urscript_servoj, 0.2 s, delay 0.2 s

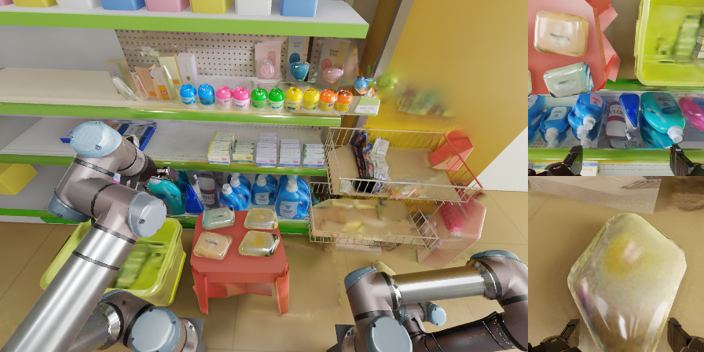R joints 5 -13 124 -198 -55 84, 316 -647 14, 56 11 -82, 18 -98 0, 87. L joints 71 -126 111 -102 -81 -16, 377 376 762, 47 0 -88, 0 100 0, 88. Camera -124 36 1320, 69 1 -72, 3 -100 2
servoj([0.0915, -0.2206, 2.1728, -3.4601, -0.9669, 1.4709]) # right
rq_move(2) # right
servoj([1.2419, -2.1961, 1.9412, -1.7763, -1.4122, -0.2831]) # left
rq_move(0) # left

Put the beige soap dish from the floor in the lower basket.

servoj([0.1103, -0.2154, 2.1629, -3.4684, -0.9664, 1.4918]) # right
rq_move(0) # right
